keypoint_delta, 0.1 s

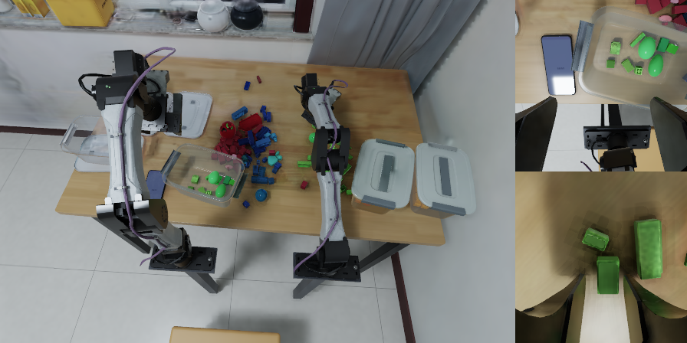R 242 912 762, 42 83 37, 66 0 -75, 35. L -263 620 494, 5 87 50, 100 -1 -7, 86. Camera 930, 0 87 50, 100 0 0

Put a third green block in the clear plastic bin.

R500498500501500497495500504 L500500500505500499496500500
